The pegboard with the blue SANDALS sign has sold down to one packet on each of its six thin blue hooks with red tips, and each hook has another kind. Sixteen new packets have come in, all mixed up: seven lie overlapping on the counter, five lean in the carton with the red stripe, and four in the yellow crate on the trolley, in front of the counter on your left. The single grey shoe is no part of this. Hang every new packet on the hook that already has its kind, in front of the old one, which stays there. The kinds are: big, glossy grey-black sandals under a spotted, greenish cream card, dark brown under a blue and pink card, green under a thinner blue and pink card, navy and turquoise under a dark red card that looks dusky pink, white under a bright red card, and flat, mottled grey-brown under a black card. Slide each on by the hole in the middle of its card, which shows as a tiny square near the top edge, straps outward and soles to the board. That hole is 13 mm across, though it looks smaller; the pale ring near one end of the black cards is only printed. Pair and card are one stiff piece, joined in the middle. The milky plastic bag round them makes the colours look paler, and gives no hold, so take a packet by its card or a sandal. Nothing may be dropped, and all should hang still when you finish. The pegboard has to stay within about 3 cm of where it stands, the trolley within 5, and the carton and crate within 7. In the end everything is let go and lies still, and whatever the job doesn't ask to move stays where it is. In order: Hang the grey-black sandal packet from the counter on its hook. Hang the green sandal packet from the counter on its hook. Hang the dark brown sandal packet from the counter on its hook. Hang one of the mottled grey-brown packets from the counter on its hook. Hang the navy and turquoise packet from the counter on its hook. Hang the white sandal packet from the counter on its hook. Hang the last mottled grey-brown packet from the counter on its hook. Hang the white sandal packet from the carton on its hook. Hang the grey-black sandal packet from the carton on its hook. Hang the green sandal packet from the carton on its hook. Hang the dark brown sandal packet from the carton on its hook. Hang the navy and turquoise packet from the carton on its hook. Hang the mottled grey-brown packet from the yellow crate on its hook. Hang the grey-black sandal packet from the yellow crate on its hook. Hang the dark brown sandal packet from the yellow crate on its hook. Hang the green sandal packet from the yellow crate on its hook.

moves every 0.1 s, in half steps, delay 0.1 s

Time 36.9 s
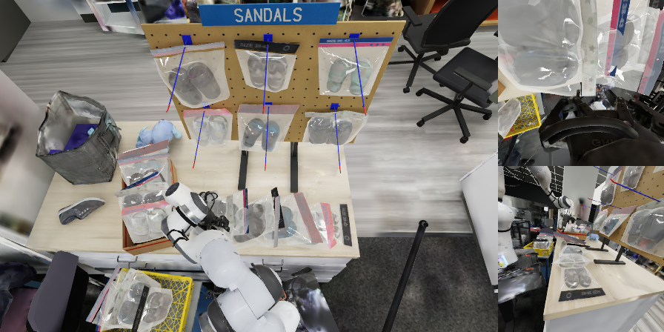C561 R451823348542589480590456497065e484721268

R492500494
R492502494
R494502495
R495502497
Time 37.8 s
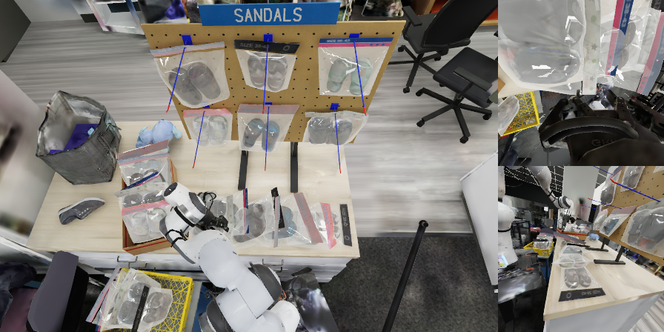C561 R449823348543588480590456499065e483721268

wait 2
R506508498
R509516495502502501500
R517532493
R524548489505502503500
R528558489506502505500
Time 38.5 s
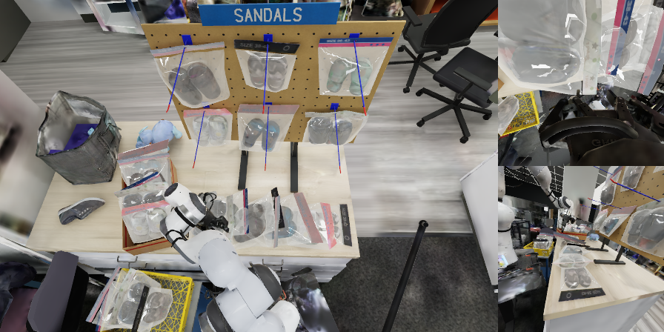C561 R450824347543588479590456499065e483721269

R530558489506502505500
R528550489507502502500
R520534492507500502500
R517526493507500502500
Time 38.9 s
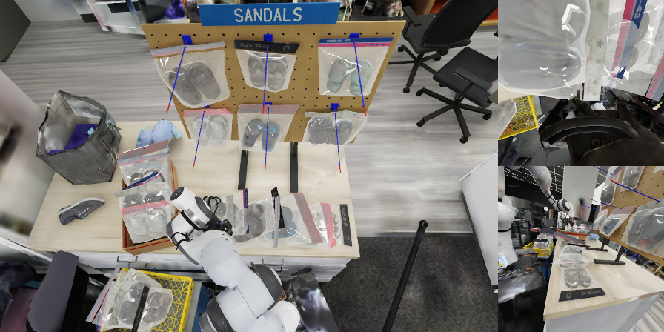C561 R453832345542588478590457499065e484721269

R515522495507500502500
R518522497507500502500
R518522497507500502500
R518518497507500502500
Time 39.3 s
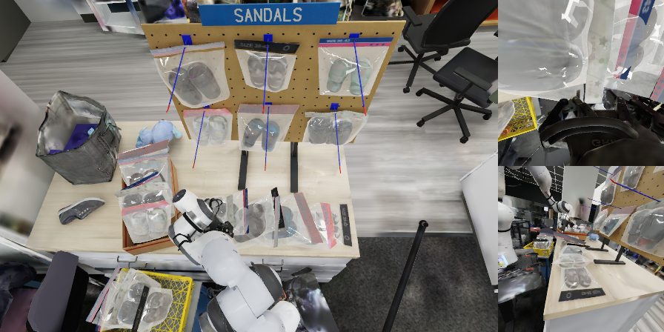C561 R454835345542588478590457499065e484721269

R516518497509500502500
R516518499509500502500
R515514500508500500460
R515508500508500500460
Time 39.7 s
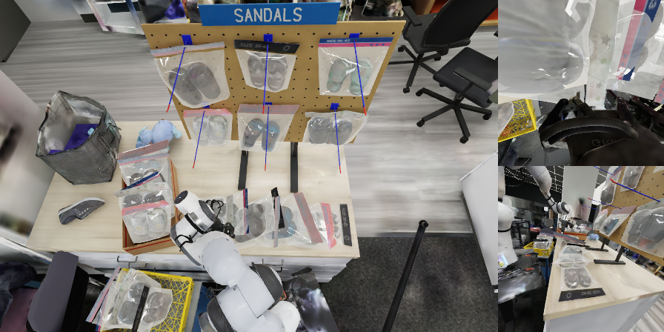C561 R455837344541588478591458499063e484721269

R513504502508500500460
R511504503508500500460
R511504503508500500460
R511504503508500500460
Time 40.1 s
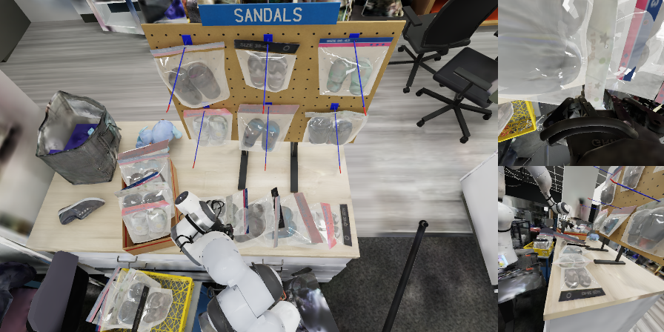C561 R455838344541588478591458499046e484721269

R511502503508500500460
R511500501506502500490
R508498500
R506498498
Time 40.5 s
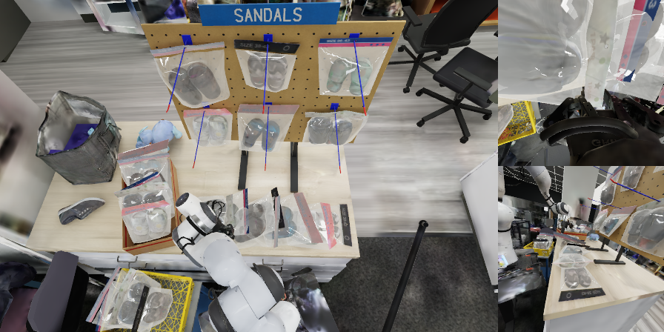C561 R456838344541589481591458498046e485721268

R504498499
hold
hold
hold
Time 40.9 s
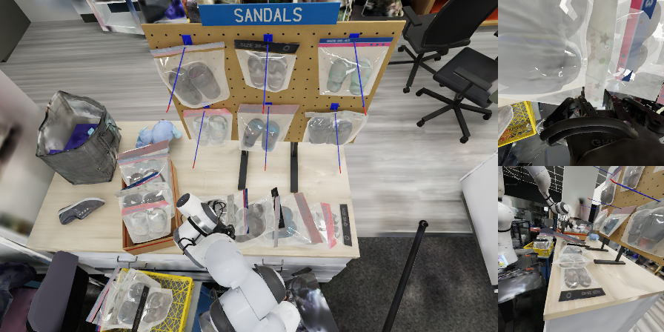C561 R457838344541589482591458497046e486720268

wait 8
R496488501499498496490
R492480502498498492490
R486456502496500480490
R478436504497500470490
R466414510498500459490
R452404514498498451490
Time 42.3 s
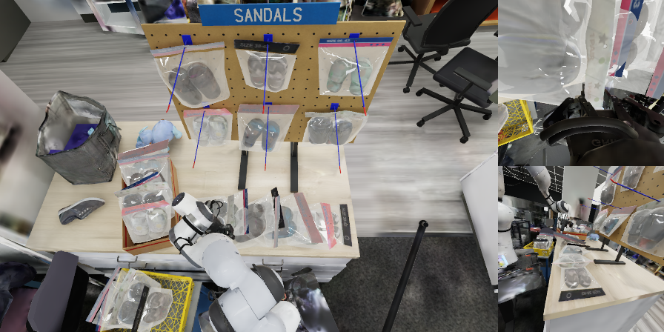C561 R457832343548585480587451498047e484721268

R441400518497498447490
R433400520496500445490
R436402523498500451490
R440402524499500454490
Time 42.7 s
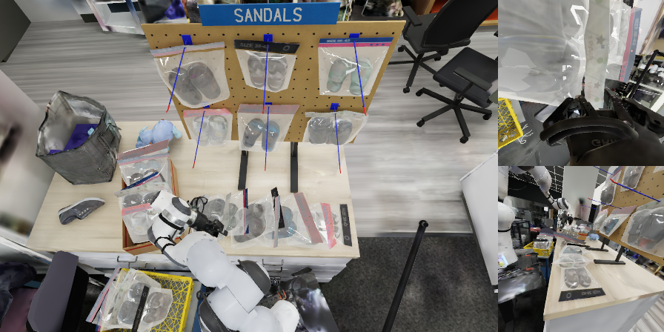C561 R451816342567572479573432500046e475724271

R461402524504496465490
R481398520508494472490
R510398518516486476490
R531398514521478479490
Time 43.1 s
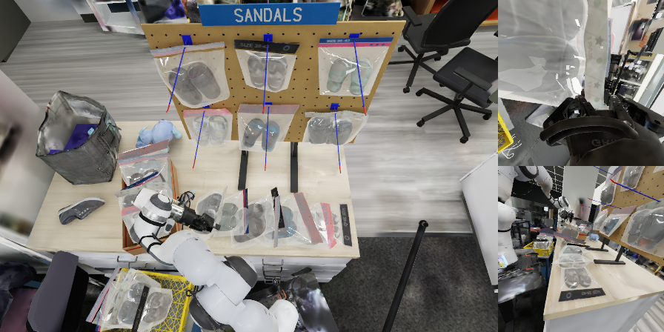C561 R447802345578560481561421499046e468728274

R555402517525468478490
R573404514524462476490
R590410521522456475490
R599420531518454476490
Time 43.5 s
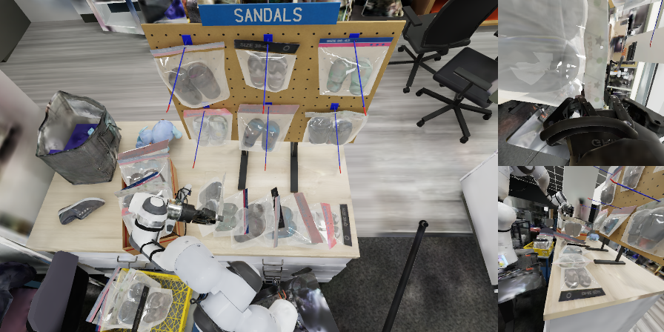C561 R455787350586551498551414495046e473725269

R594438543513454480490
R587452547509456481490
R578462550505460482490
R575470555503460482490
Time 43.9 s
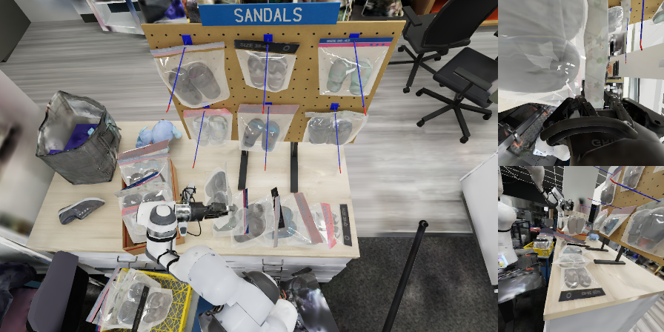C561 R468776356590540519541409496046e485719261

R573474562501460483490
R571478562502462485490
R571480562502460485490
R573482562504458484490
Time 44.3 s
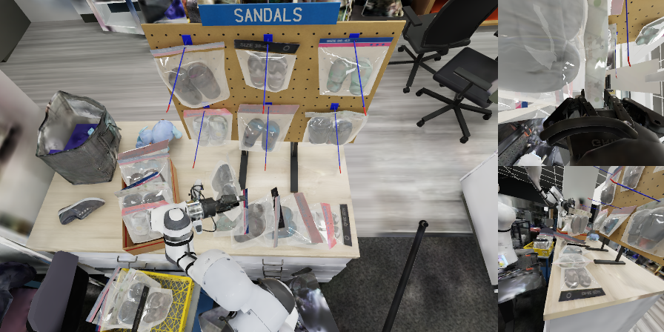C561 R479772365588531535534406499046e494717256

R562488552502462487490
R566490545507460488490
R571492541509458487490
R553494530505464490490
